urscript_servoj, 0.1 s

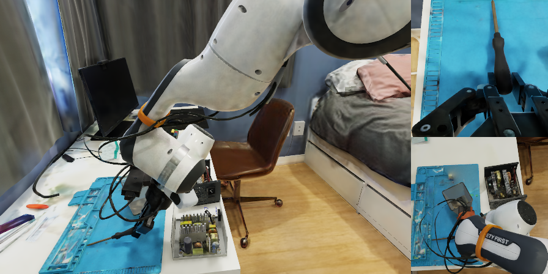R joints 43 37 -5 -110 85 160 73, 531 428 42, 17 54 -82, 93 -36 -4, 21. Camera -1 456 535, 83 -38 -40, -43 -90 -2
servoj([0.7559, 0.6537, -0.0895, -1.9245, 1.4801, 2.7945, 1.2702])
rq_move(192)

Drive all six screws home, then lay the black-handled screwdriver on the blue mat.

servoj([0.7429, 0.6570, -0.0749, -1.9241, 1.5383, 2.8151, 1.1726])
rq_move(254)
